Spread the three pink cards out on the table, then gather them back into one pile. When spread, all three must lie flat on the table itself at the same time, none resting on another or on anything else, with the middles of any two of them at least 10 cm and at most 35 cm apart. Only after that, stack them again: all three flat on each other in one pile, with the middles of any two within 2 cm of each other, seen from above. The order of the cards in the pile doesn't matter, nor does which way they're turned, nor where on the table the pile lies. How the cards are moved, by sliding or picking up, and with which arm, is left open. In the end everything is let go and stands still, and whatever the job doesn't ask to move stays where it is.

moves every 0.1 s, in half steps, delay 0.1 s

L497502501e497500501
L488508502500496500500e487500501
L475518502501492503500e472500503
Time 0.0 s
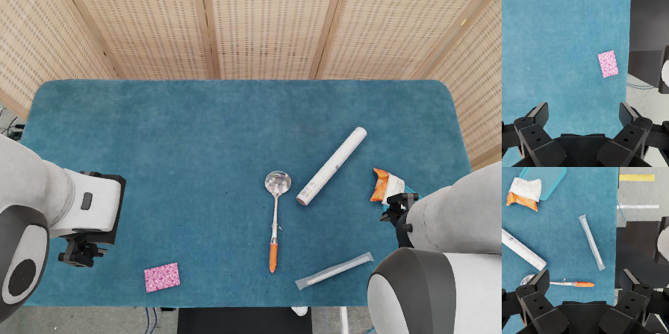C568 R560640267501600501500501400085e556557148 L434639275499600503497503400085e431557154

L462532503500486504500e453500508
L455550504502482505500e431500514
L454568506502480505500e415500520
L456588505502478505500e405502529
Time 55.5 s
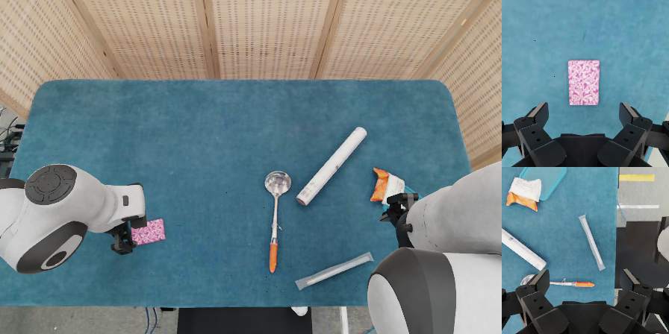C568 R560640267501600501500501400085e556557148 L425693284501600500524499403085e380568195

hold
hold
hold
hold
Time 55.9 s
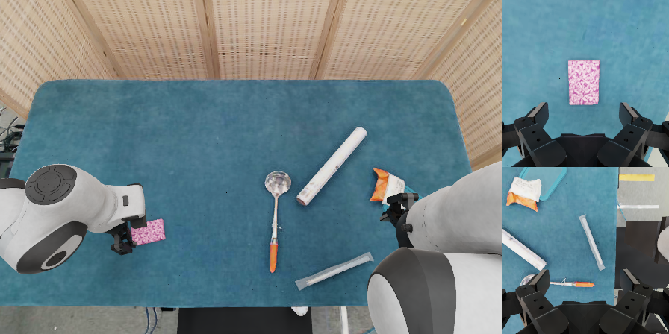C568 R560640267501600501500501400085e556557148 L425693284501600500524499403085e380568195

done
